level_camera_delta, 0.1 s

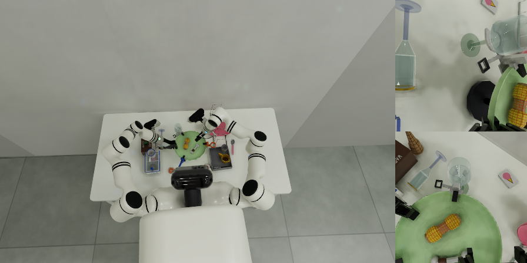R 7 1268 629, -22 96 19, 71 2 71, 64. L -150 1324 581, 55 84 5, 83 -55 8, 6. Camera 1438, -1 89 46, 100 1 0

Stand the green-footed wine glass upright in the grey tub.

R450493520510503510501 L500500500500500500494
